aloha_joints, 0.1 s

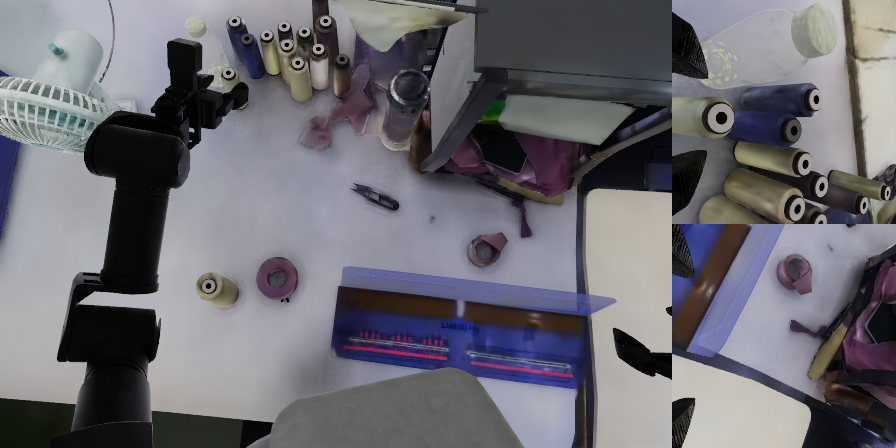R joints 28 -26 -45 -145 31 70 97, 267 -443 191, 50 23 -83, 41 -91 0, 92. L joints -35 24 -10 -80 23 57 -6, 687 300 107, 76 -13 -64, -17 -99 0, 59. Camera 182 38 980, 25 2 -97, 8 -100 0
[-0.615, 0.424, -0.173, -1.396, 0.408, 1.001, -0.104, 0.64, 0.482, -0.446, -0.792, -2.536, 0.543, 1.215, 1.691, 1.00]

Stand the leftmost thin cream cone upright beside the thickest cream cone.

[-0.645, 0.406, -0.198, -1.314, 0.389, 0.949, -0.117, 0.63, 0.482, -0.446, -0.792, -2.536, 0.543, 1.215, 1.691, 1.00]
